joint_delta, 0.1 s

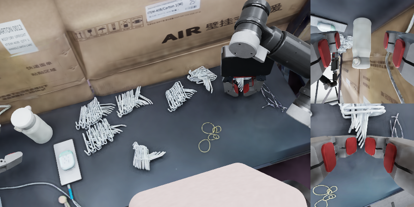R joints -44 87 -140 81 34 -119 -109, 408 -383 12, -7 -18 -98, -36 -91 20, 14. L joints -103 -58 60 -86 -82 105 -111, 422 402 94, 37 -76 -54, 90 44 0, 106. Camera 82 36 897, 38 -11 -92, -29 -96 0

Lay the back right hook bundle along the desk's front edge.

R498512509497497490546499
